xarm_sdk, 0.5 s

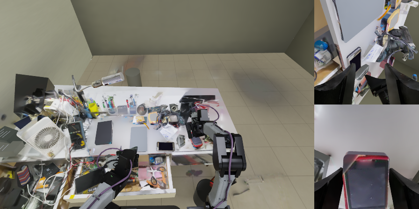R 432 -232 27, 49 12 -86, 22 -98 -2, 65. L 280 133 120, 81 4 -58, 58 3 82, 44. Camera -88 14 886, 69 -1 -73, -3 -100 -1
right.set_servo_cartesian([432.3, -232.2, 27.5, -178.9, -30.5, 11.9])
right.set_gripper_position(639)
left.set_servo_cartesian([280.0, 133.4, 120.1, 125.3, 0.0, 93.1])
left.set_gripper_position(428)

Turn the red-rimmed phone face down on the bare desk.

right.set_servo_cartesian([397.3, -197.8, 97.0, -170.9, -39.0, 1.0])
right.set_gripper_position(235)
left.set_servo_cartesian([280.0, 133.4, 120.0, 125.4, -0.1, 93.1])
left.set_gripper_position(427)
